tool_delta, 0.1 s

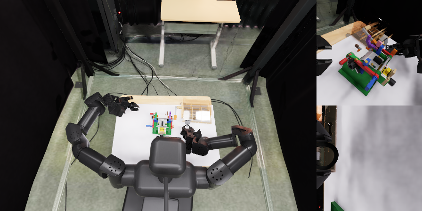R 232 1276 467, 6 70 71, -100 1 8, 44. L -141 1127 565, 81 59 2, -47 67 -57, 15. Camera 1337, 1 89 46, 100 -1 0

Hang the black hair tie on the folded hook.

R502500500500500500514 L500500500500500500499
